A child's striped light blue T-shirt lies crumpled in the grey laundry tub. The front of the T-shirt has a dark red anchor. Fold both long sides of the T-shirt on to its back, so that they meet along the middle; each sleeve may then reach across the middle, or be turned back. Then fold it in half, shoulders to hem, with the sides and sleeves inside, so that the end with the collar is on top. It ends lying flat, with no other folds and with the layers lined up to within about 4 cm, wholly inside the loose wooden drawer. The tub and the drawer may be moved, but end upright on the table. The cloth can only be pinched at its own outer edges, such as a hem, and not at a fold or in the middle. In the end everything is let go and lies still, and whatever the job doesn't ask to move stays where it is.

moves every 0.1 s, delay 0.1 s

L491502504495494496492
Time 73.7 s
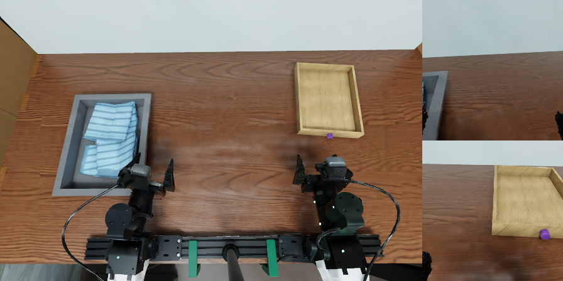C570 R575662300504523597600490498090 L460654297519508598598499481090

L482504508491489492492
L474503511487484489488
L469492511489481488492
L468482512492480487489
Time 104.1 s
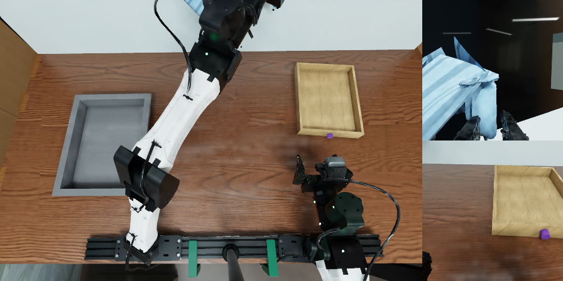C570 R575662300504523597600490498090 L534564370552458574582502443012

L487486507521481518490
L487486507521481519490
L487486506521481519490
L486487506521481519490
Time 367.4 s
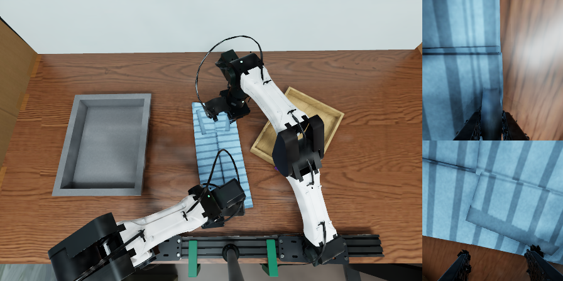C570 R514685341482598491461502592036 L499696262509600501511500401012

L498501498499500501489
L498501498499500501489
L498501498
L498501498
L499501498
L499501498
hold
L499486499
L499471499
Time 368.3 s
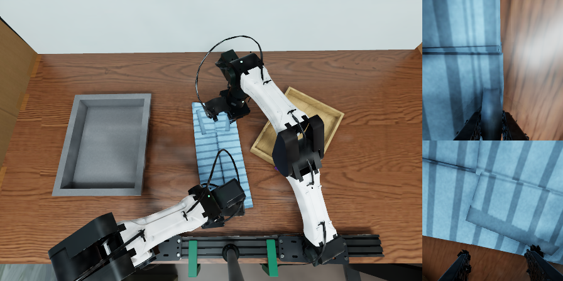C570 R514685341482598491461502592036 L499696262508600501511500401012

L504456501
L517444508504500492490
L522433509505500490490
L519428506505499491490
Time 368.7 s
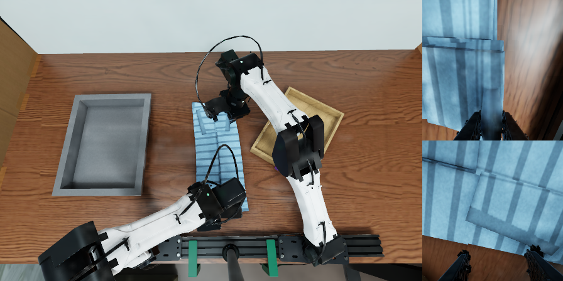C570 R514685341482598491461502592036 L495686259501600496511496401012

L519423504505499491490
L519420503506499491490
L518419503511499492490
L516419502517499492490
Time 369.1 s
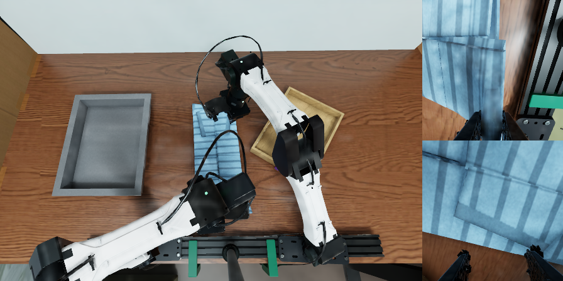C570 R514685341482598491461502592036 L498664258501600497510497401012

L513419503522499493490
L510419505524497494490
L508443509519496494490
L507470512513495494490
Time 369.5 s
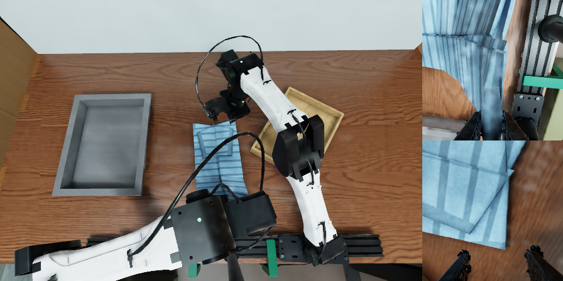C570 R514685341482598491461502592036 L501640254503599512506512401012

L502487512508495497490
L501488509506497497490
L502488507506498496490
L502487506505499495490
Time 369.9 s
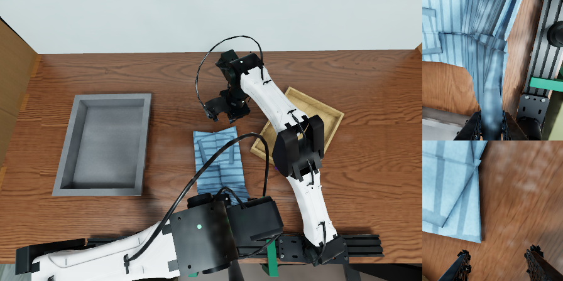C570 R514685341482598491461502592036 L502638256502598518509517402012

L501490505504499496490
L500492503503499497490
L499494502
L499496501
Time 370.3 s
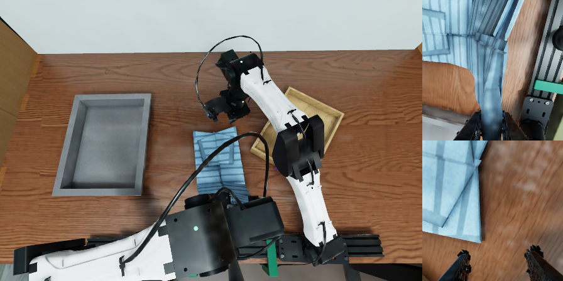C570 R514685341482598491461502592036 L502636257504598521510521403012

L499498500
hold
hold
hold
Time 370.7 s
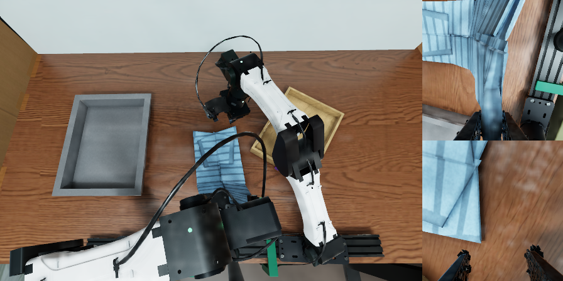C570 R514685341482598491461502592036 L502635258505597522511521403012

R500507495
R501513489500501499500
R502516484500502499500
R500506484502503500500
R497492490504503501500
